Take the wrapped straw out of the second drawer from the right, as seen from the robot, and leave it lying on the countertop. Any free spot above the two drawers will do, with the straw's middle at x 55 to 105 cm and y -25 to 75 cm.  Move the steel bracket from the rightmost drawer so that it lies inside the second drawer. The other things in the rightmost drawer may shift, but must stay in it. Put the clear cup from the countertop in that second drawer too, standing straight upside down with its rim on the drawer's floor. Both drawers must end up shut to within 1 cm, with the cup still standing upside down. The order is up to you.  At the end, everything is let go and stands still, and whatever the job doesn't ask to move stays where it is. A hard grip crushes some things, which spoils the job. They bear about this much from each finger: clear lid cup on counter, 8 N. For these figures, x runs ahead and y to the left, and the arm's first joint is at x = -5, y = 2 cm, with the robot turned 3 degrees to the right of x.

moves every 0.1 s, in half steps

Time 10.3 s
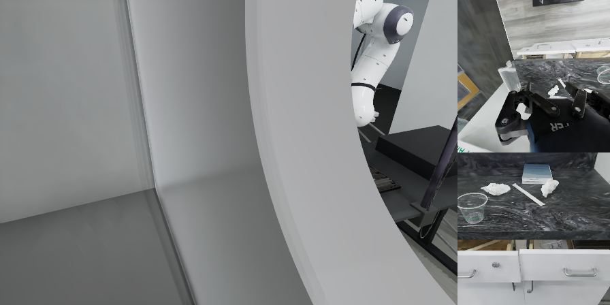C529 R504600497466594510530520407087e637522534

R496510497500504500460
R494520497500508500460
R485548490500520500460
R478570485501530502466
R475562488501526502476
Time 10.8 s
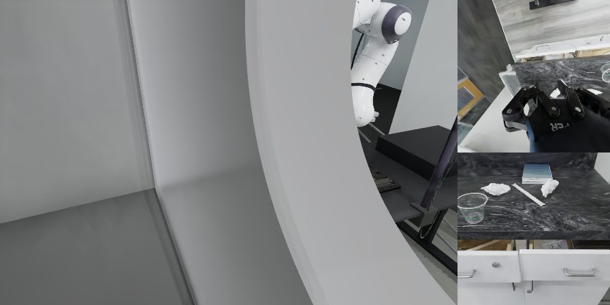C529 R504606496469594512522520404049e634521532

R471570488502528504486
R467574489500532504500
R464576488500534504500
R465584485500534504500
R465588485500534504500
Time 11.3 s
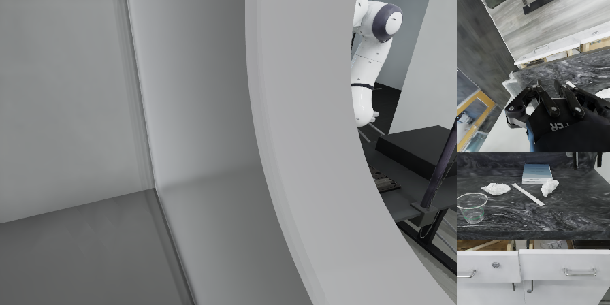C529 R501621493471594519502520402039e623520527

R466578487499530503500
R469572489499522503500
R470562491499516503500
R474554494500512504500
R477542495500510504500
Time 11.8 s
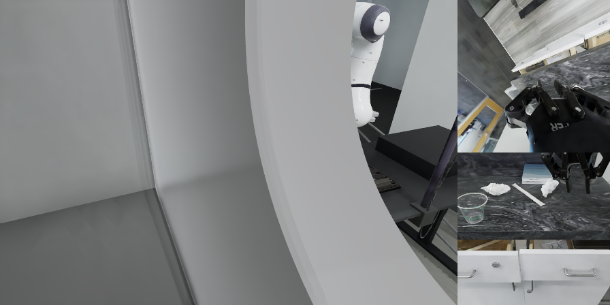C529 R499635492474594523491521403039e612521525

R479534495500506504500
R481526494
R482520496
R483518498
R485516497
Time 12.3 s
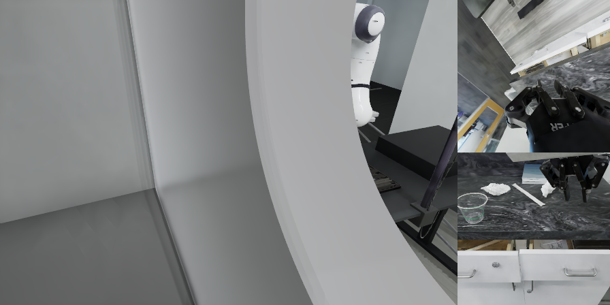C529 R498640492475594523489521403039e608521524

R486512499
R487512498
R487514498
R488510499
R488506499
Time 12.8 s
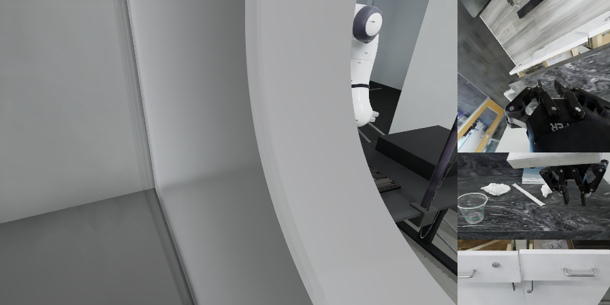C529 R497643492475594523489521403039e606522523

R488502499
R488500499
R490498499
R490498499
R491500500
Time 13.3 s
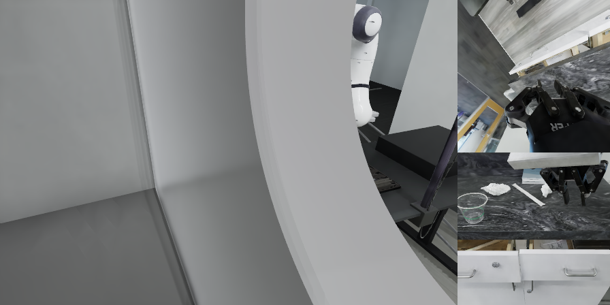C529 R497643491474594523488521403039e605522523

R494500501
hold
hold
hold
R499498498500502500461
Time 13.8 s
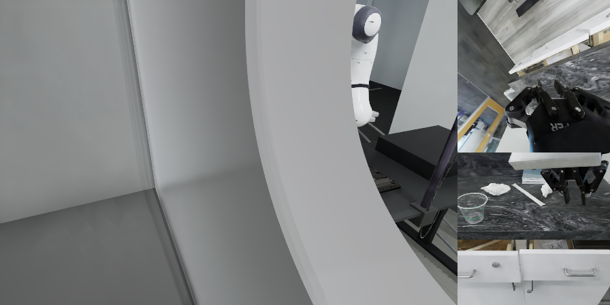C529 R496643492473594523488520403038e605522523

R499498498500502500461
R500498500500500500464
R500500500500500500474
R500500500500500500484
R500500500500500500494
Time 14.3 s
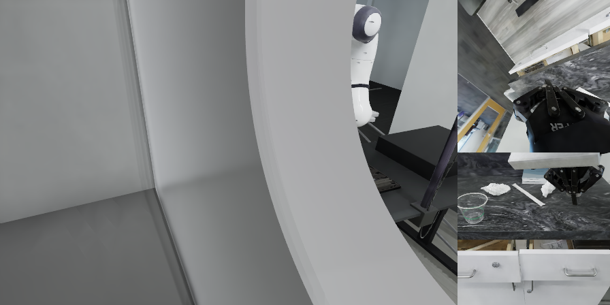C529 R496643491473593523488520403000e605522523

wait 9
R500494500
R500490500
R500466500
R501446502
R500408504
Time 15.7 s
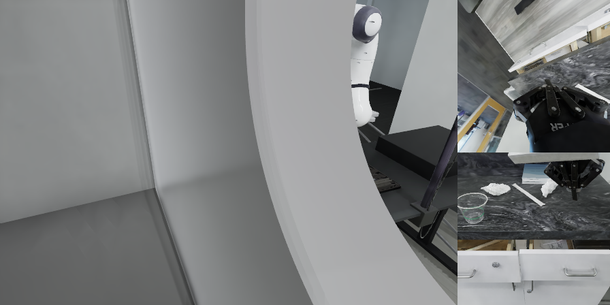C529 R494639491471593522487519403000e606522524

R502380508
R495356512502502495500
R486346512502502495500
R470350516501504493500
R457360521500504491500
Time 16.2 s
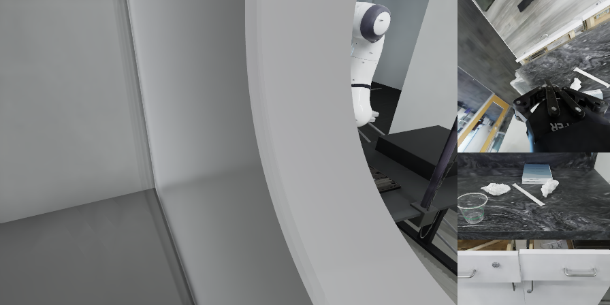C529 R488613493470592525483521404000e612521525

R439380531498506492500
R422398537497506490500
R418434542496506488500
R417462545496504488500
R423482542496504488500
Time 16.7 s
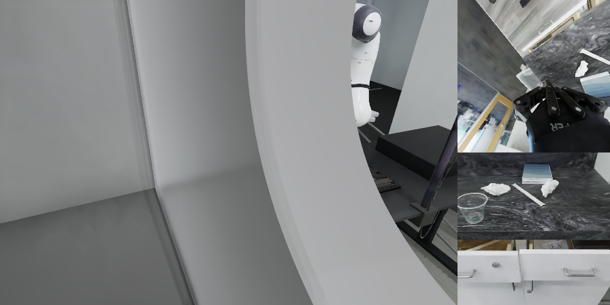C529 R473596502471592526478520405000e606522525

R426494544496502488500
R430498547499502489500
R429500550499500489500
R448500538499500489500
R446500538498500492500
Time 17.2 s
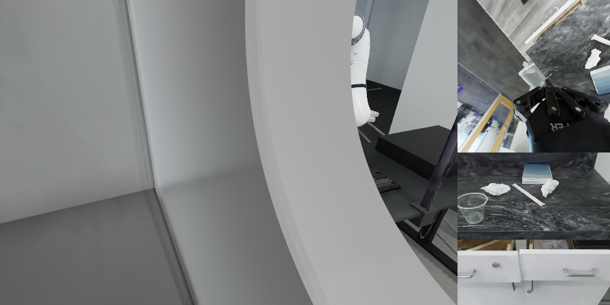C529 R461595512473593527475520405000e595524526

R443500542498500492500
R435498549498500492500
R450500538500498491500
R447500540498500492500
R442500540498500492500
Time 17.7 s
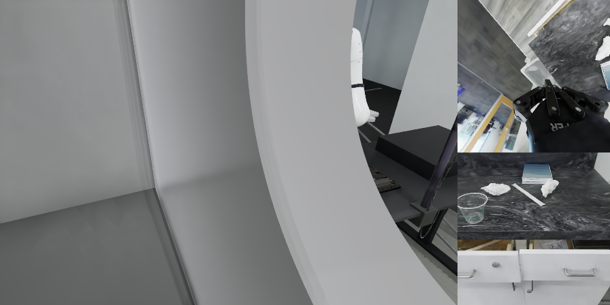C529 R449596522474593527472520406000e584529527

R434498547498500492500
R448500538498498492500
R442506536498498492500
R438510536498498492500
R433510536498500492500
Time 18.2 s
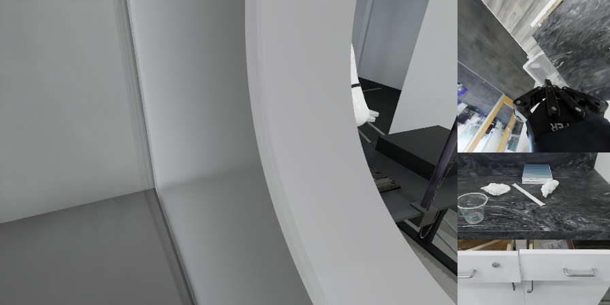C529 R439596531475592529471521407000e575534528

R437518530496500493500
R443522522496498493500
R454524511496496493500
R464520506496496493500
R477512499496496493500
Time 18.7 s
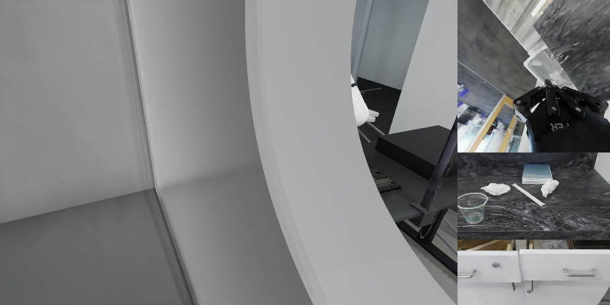C529 R428601537476592529469521407000e564543529

R485510497496496493500
R491510496496496493500
R494512494496496493500
R497514495496496493500
R497514495496496493500
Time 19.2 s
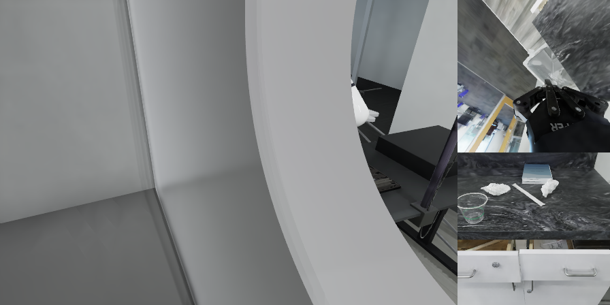C529 R425603538476593529468521408000e561546529

R501512493496494493500
R502512492496494493500
R504508491497494495500
R506504490495496496500
R506502490495496496500
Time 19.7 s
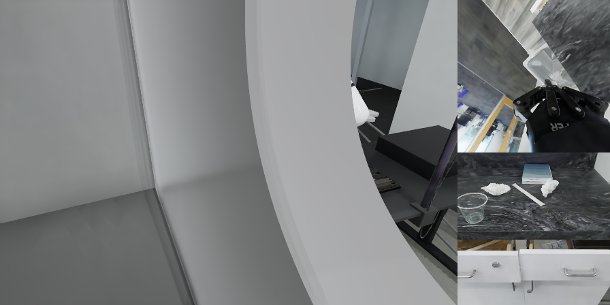C529 R424605538477593529468521408000e560547529

R506500490495496496500
R506500490495496496500
R506500490495496496500
R505500493497496495500
R504498495
R504498495
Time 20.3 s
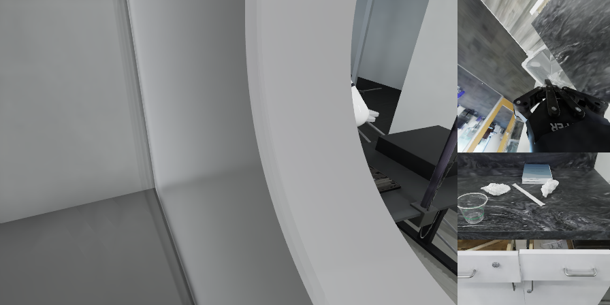C529 R425605538478594527470520407000e560547529

R503500496
hold
hold
hold
hold
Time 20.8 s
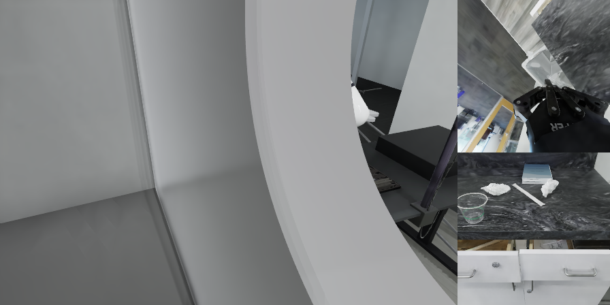C529 R425605537478594527471520407000e560548529

hold
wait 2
R500500500500500500540
R500500500500500500540
R500500500500500500540
R500500500500500500540
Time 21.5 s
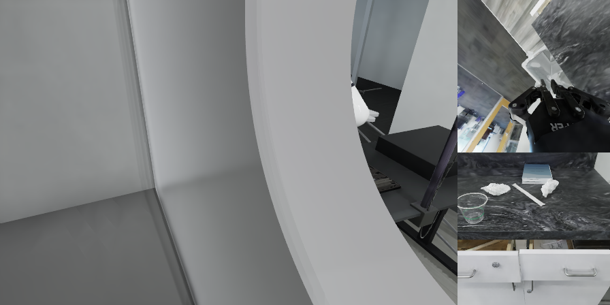C529 R425605537478594527471521407027e559548529

R500500500500500500540
R500500500500500500540
R500500500500500500531
R500500500500500500522
R500500500500500500512
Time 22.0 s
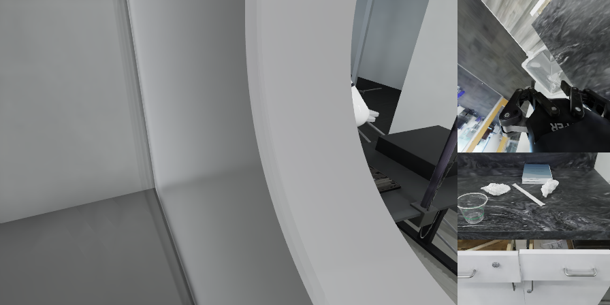C529 R425605537478594527471521407071e559548529

hold
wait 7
R500490500
R503480501
R510464506498502501500
R519450510494504501500
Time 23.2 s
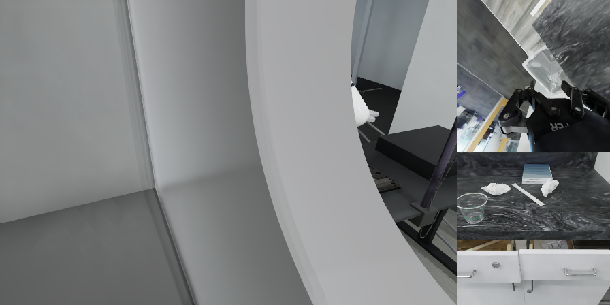C529 R425602538478594527470520407072e560547529

R539448522488512502500
R561450533479520502500
R581464545471526502500
R598484551469532501500
R590498540475530500500
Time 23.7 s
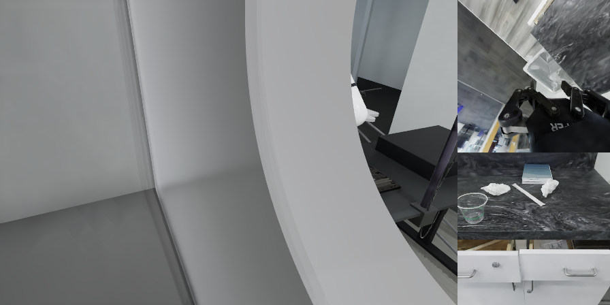C529 R433594545480597517459507409072e566541533

R594504535474532503500
R595508533471534505500
R582510526476530506500
R588508536474532507500
R592508539473534508500
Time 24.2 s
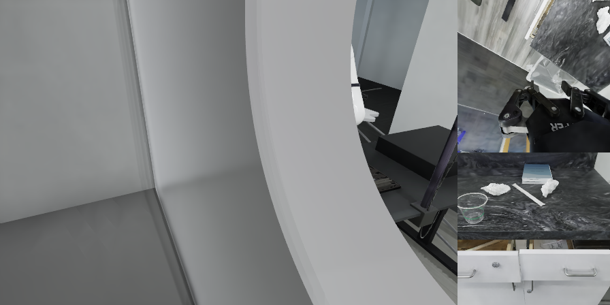C529 R445595552482598503445493417072e577533537

R582508533476530506500
R584516538476532506500
R585524540473536505500
R569526531479530507500
R564540538481530506500
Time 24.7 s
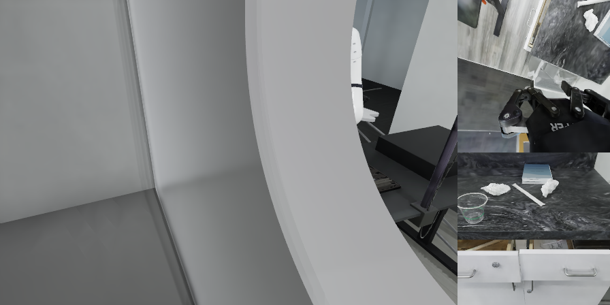C529 R456597560481598490432480429072e586528540

R560554540479532507500
R552552533482528505500
R548562538482528505500
R546568539482526505500
R540564535483524507500
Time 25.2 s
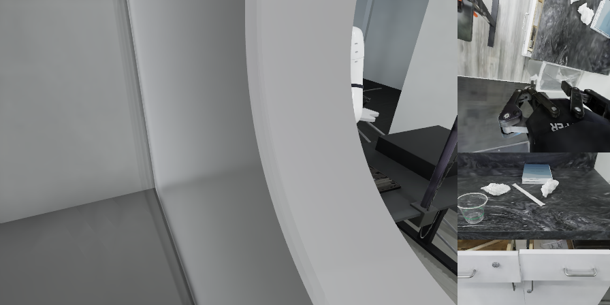C529 R462606566479596481423472442072e590527541

R537574530485522506500
R533582523485522506500
R520592503489518506500
R508596486494514506500
R498598471497510504500
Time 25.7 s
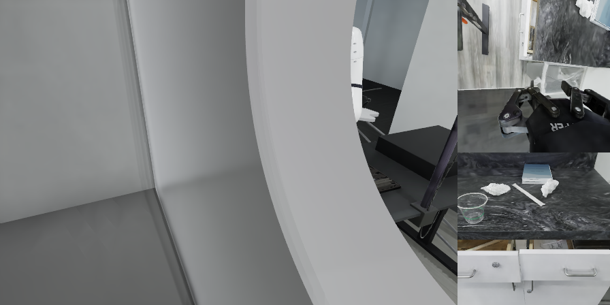C529 R465621569475593474418466454072e589527543

R492592464502506504500
R494568469502504504500
R494558472502504504500
R497548477502506504500
R498540483502506504500
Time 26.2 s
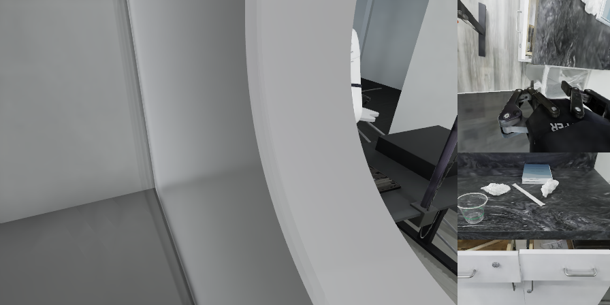C529 R462633563476593474418466454072e584529543

R499540485502506504500
R500536487502506504500
R502534487502506504500
R504526491502504504500
R505524493504504503500
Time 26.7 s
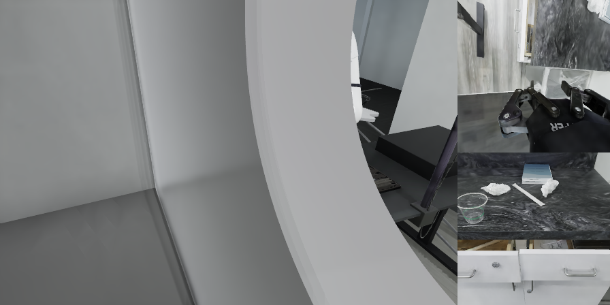C529 R461638560476593473418466455072e582531543

R505522493505504504500
R504524491503506505500
R505522493502506504500
R506522494502504504500
R507520496504504503500
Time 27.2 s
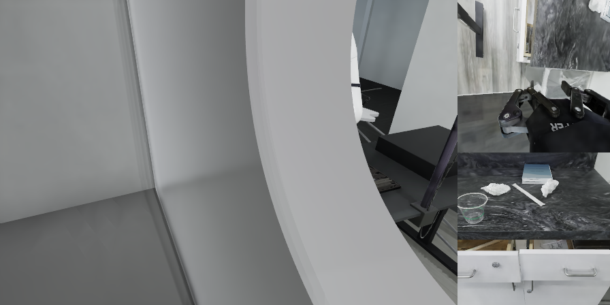C529 R460640559475593473418465455072e581531543

R505516497504504503500
R506512499502504504500
R507510501502506504500
R507508501502506504500
R508508502502506504500
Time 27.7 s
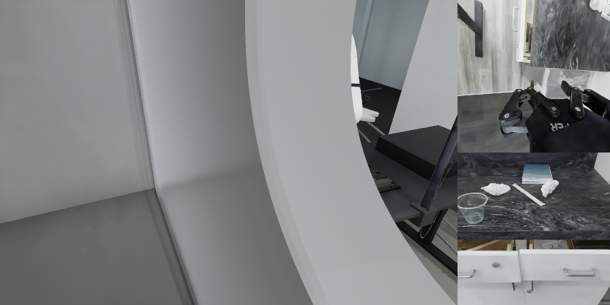C529 R460641559475593474418465455072e581531542

R509508500
R509504500
R508498498
R506494499
R506492499
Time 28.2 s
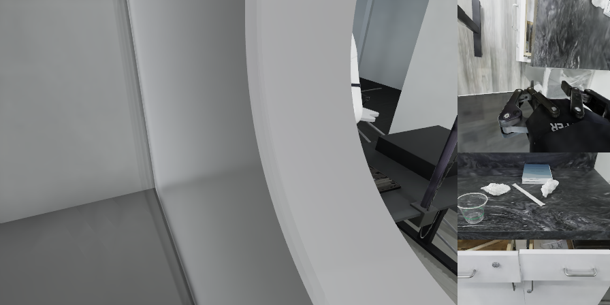C529 R461643559474593475418465456072e581531542

R504492500
R502494499
R502498499
hold
hold
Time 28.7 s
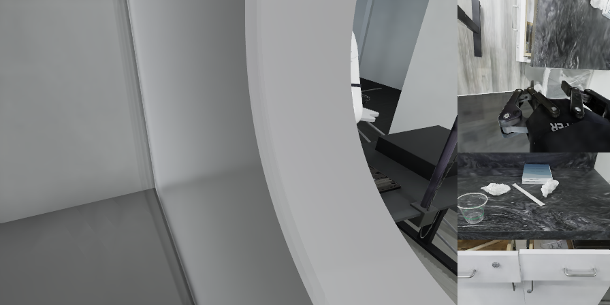C529 R461642559473593475418464456072e582531542

R500502500500500500460
R498502501500500500460
R498502501500500500460
R498500501500500500460
R498500501500500500460
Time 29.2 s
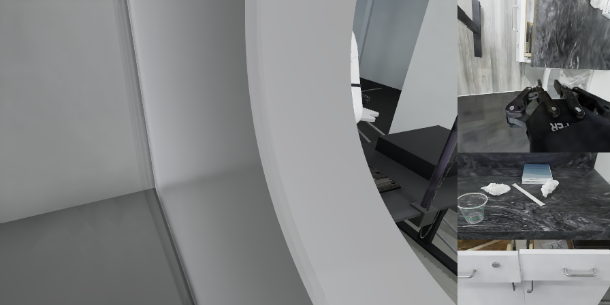C529 R461642559473593475417464456033e582531542

R498500501502500499462
R498500501502500499472
R498500501502500499482
R499500503502498499492
hold
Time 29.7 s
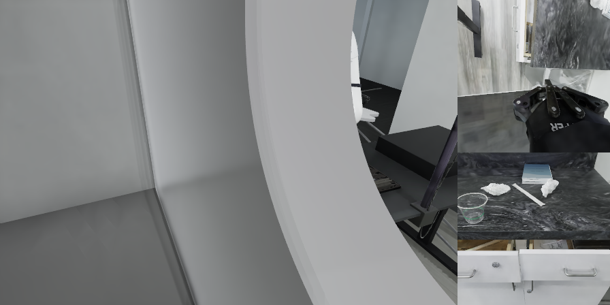C529 R461642558473593475417464456000e582531542

hold
hold
hold
hold
hold
hold
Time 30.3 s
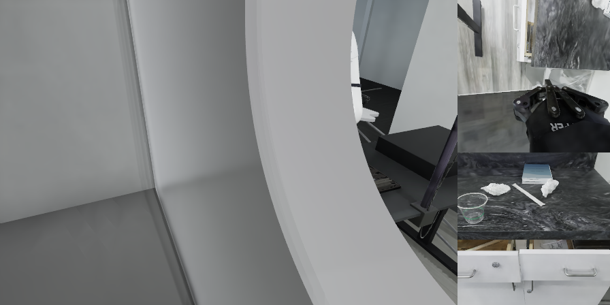C529 R462642559474593475418465455000e582531542

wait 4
R501492502
R503484501
R510462506
R518440508
R526410511
R532388512
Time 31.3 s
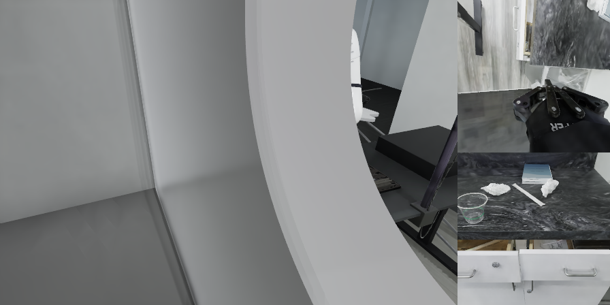C529 R461636560473593476418465455000e584529542

R530372509
R528364505
R522404502
R518446499
R513484500
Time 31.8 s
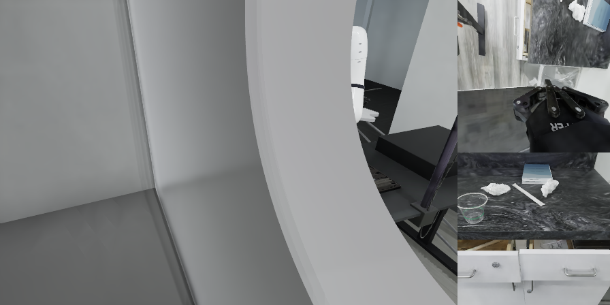C529 R464614562472593476418464455000e593525540

R511504499
R508506498
R508506498
R506506499
R504504500
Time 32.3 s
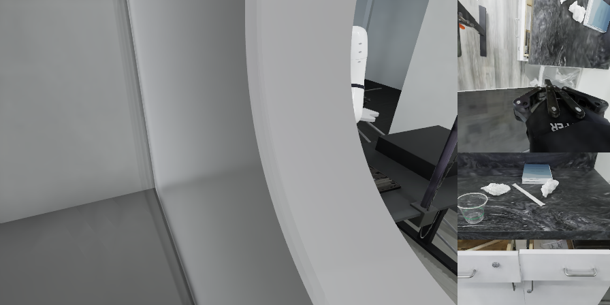C529 R465614561474593475418465455000e593525540

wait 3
R505500488
R510498476
R521496450500496500500
R532492426502492499500
R533488427503492501500
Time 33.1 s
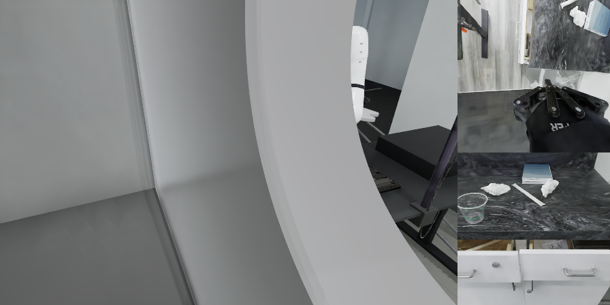C529 R467615556476594474418466454000e595525539

R541486421503492501500
R545486419503492501500
R550488412504492503500
R540490431504494503500
R540492431504494503500
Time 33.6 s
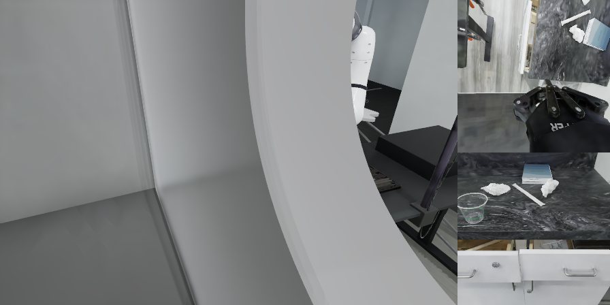C529 R473614541479594473420468449000e601522535

R541494428505494504500
R543496420505492504500
R534496436505494504500
R533494434505494504500
R534496432506494506500
